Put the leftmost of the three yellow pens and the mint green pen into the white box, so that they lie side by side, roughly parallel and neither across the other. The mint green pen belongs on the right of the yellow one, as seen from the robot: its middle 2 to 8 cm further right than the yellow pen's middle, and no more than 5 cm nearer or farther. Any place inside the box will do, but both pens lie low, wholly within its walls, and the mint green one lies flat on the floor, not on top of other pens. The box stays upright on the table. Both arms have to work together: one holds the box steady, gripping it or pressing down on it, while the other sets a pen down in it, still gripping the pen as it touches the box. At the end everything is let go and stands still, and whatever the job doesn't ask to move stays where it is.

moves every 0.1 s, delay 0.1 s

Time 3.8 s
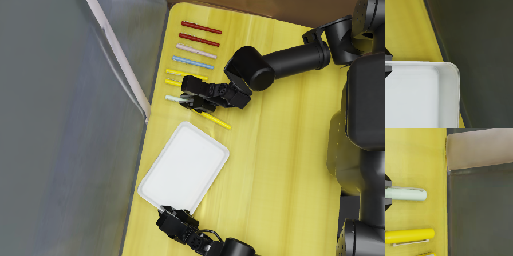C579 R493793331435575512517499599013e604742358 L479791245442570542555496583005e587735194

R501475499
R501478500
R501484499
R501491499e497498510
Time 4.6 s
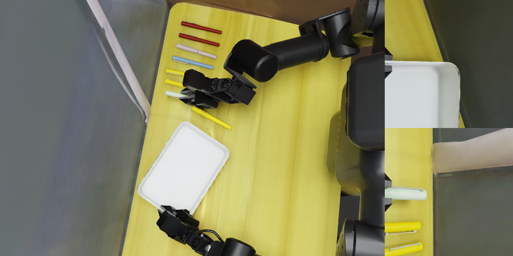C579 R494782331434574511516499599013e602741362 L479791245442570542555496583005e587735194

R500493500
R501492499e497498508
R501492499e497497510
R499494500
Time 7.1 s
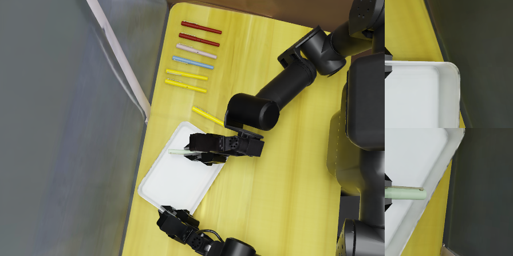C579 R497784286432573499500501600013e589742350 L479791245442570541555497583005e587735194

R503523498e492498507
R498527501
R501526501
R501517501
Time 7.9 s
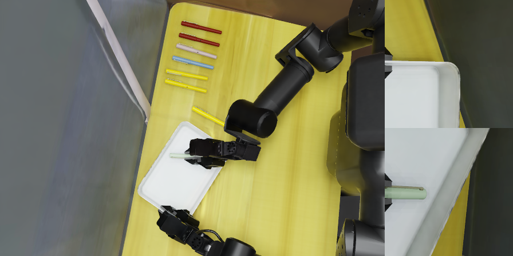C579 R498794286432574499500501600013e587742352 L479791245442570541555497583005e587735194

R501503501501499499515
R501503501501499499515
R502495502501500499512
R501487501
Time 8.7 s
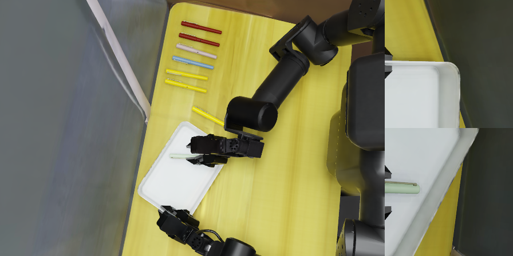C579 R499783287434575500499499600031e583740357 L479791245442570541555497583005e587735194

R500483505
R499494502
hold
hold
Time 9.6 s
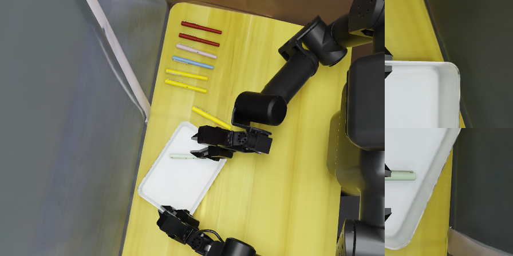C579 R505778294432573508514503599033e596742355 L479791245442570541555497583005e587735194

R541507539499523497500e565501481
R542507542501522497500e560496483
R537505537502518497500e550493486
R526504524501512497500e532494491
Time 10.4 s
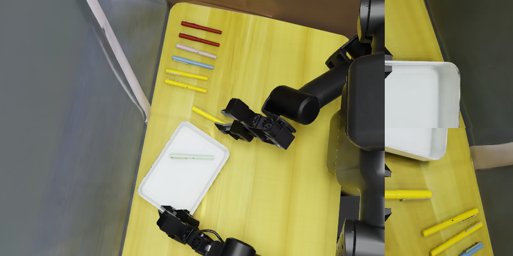C579 R522780313440574531546500589033e622741348 L479791245442570541555497583005e587735194

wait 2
R492510505
R484520510
R482529513501500499495
R483531512500500499495
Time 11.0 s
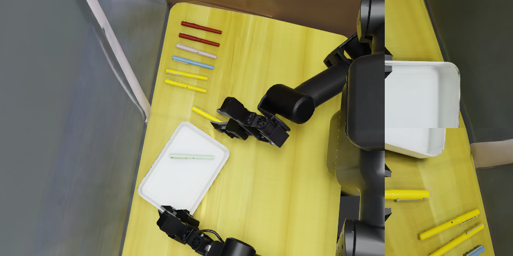C579 R517787316440574531546500589032e620741349 L479791245442570541555497583005e587735194

R489521507
R494514504e489501510
R496512501e489501511
R497509502501500500471
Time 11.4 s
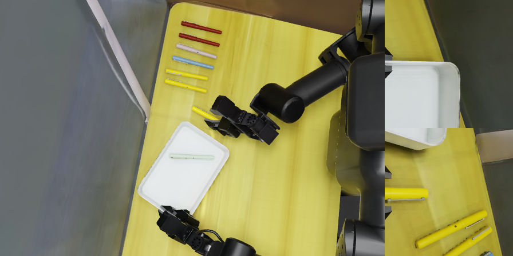C579 R514794318441575531546500589029e616742351 L479791245442570541555497583005e587735194

R499504499501500500471
R500502499500499500482
R500501499500499500488e495500507
R500492499500500500488e495500508
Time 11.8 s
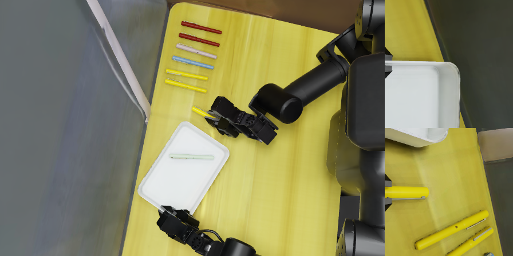C579 R514795318440574531546500589012e615742353 L479791245442570541555497583005e587735194

R499484499501500500488
R498472498
R499465499
R498466500
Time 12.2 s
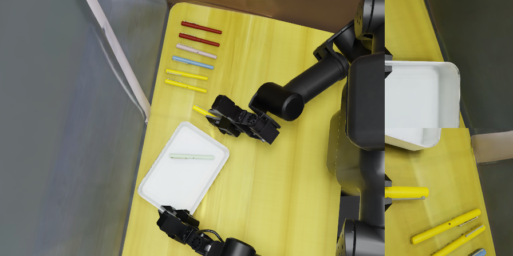C579 R515786318441575531546499589012e613742354 L479791245442570541555497583005e587735194

R497471500
R498484500
R498494500
hold
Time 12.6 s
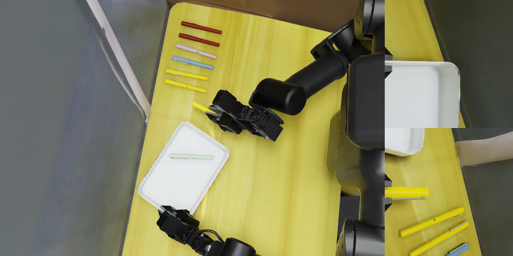C579 R514779318440574531546499589012e612742354 L479791245442570541555497583005e587735194

hold
R494497487499497500490
R488495475499495500490
R483495467500492500490
R483496466500490500490
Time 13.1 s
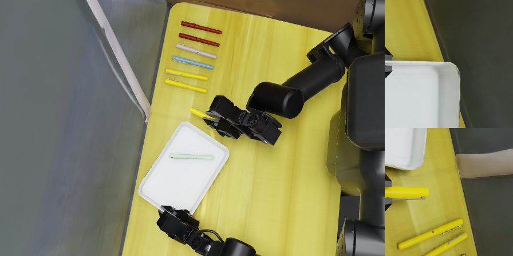C579 R511777310439574527540500592012e608743351 L479791245442570541555497583005e587735194

R483496466500490500490
R483497466500490500490
R482498465500489500490
R482498465500489500490
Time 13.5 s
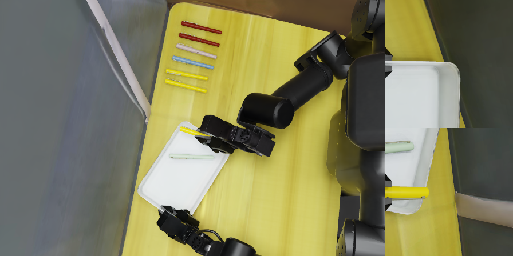C579 R504777297436575518526500597012e599744346 L479791245442570541555497583005e587735194

R489498479500493500490
R489501479500494501490
R486507472500492500490
R484507466500490500490e469495496
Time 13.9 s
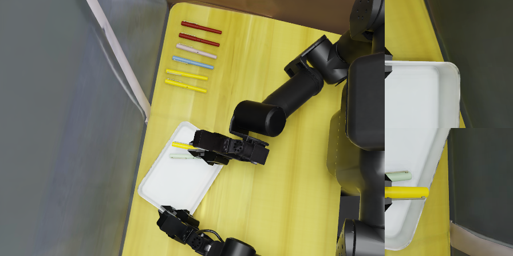C579 R499778286434574510515500599012e592743343 L479791245442570541555497583005e587735194

R486516473501492500490e472495501
R488526481501494501490
R492530485501495500490
R496529491
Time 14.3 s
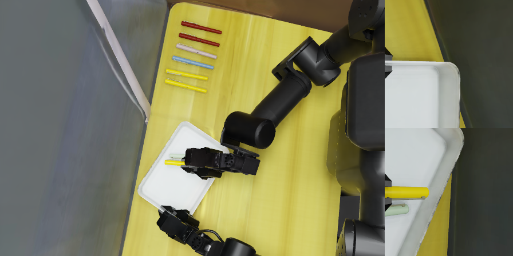C579 R495786277433574504506500600012e584742342 L479791245442570541555497583005e587735194

R498528496e488497504
R500522499e488497507
R499514501
R499506500
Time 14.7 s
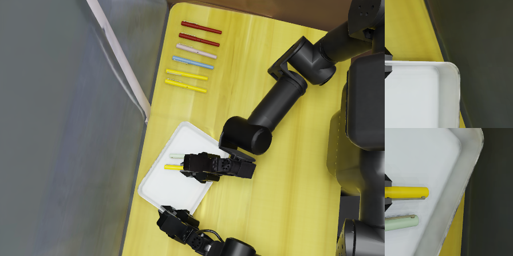C579 R494794276433574503505500600012e581741343 L479791245442570541555496583005e587735194

R500503500
R501503501e490497507
R501504501e488496508
R500503502502499500515
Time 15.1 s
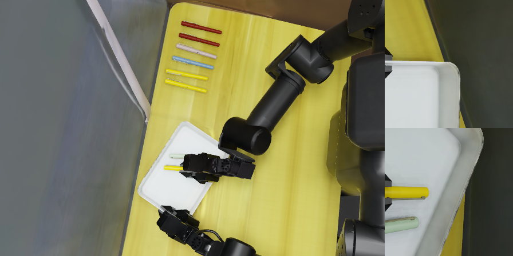C579 R494794276433574503505501600012e579740344 L479791245442570541555496583005e587735194

R501503502501500500515
R501496502501500499513
R501488501e492497507
R501474499500500501505e490496510
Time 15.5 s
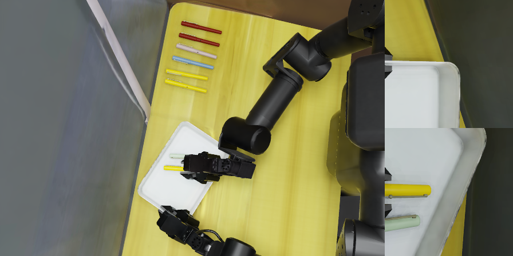C579 R495793276434575504505500600026e577739346 L479791245442570541555496583005e587735194

R501464500
R507459497500499504515
R511457498500500507513
R513465498500499506509
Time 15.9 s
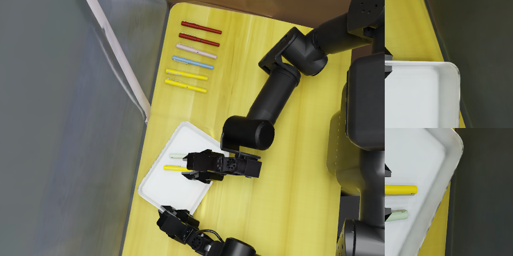C579 R497777277430571505506499600039e576739349 L479791245442570541555496583005e587735194

R514474497500499504500
R508487499
R504496499
hold
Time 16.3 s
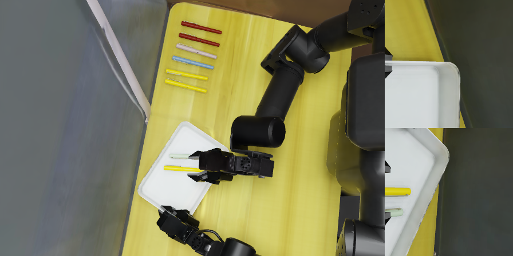C579 R500771276427568504505500600041e577739350 L479791245442570541555496583005e587735194

hold
hold
L500499500500500500522
L500499500500500500522
L499490500500500500518
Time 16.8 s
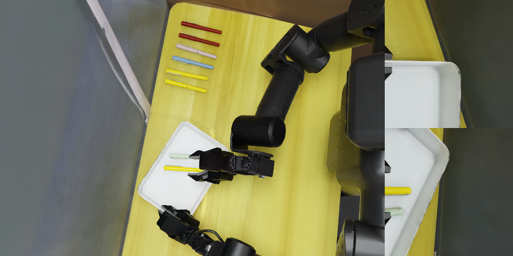C579 R500771276427568504505500600041e577739350 L479791245443571541555496583021e587735194

L499480500500500500505
L502464496501500503514
L507453492501500506513
L510457490500499507512
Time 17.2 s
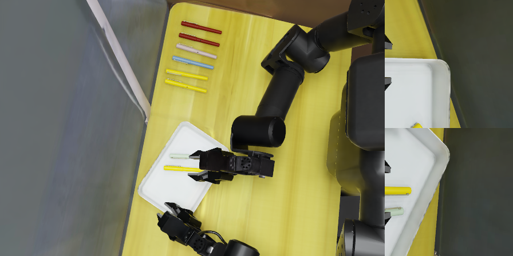C579 R500771276427568504505500600041e577739350 L481780244441569542556497583036e590734192

L511464491501499507506
L507480495501500503500
L501492497
L498497499
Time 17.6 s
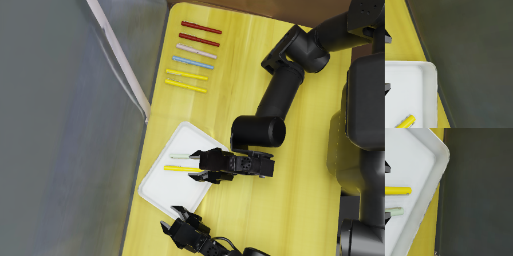C579 R500771276427568504505500600041e577739350 L485772242438566541555500583042e595732190

L498497500
L498497500
L498497500
L498497500
L498497500
L498497500
L499498500
hold
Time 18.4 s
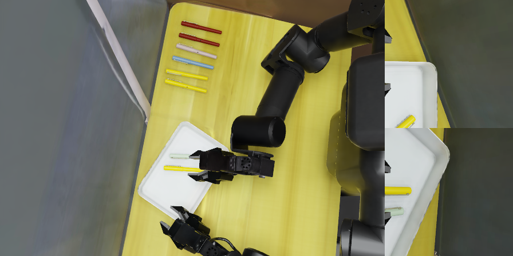C579 R500771276427568504505500600041e577739350 L484771241437566542555500583042e595732190

hold
hold
hold
hold
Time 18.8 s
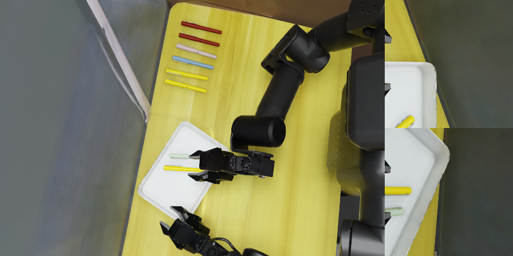C579 R500771276427568504505500600041e577739350 L484771241437566542555500583042e595732190

hold
hold
hold
hold
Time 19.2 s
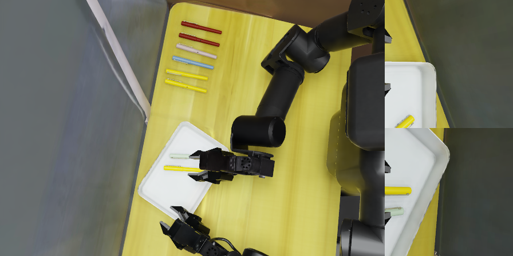C579 R500771276427568504505500600041e577739350 L484771241437566542555500583042e595732189

hold
hold
hold
hold
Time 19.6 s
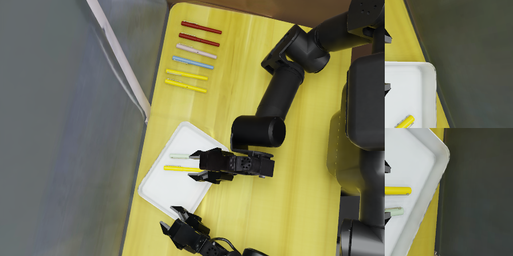C579 R500771276427568504505500600041e577739350 L484771241437566542555500583042e595732189

done
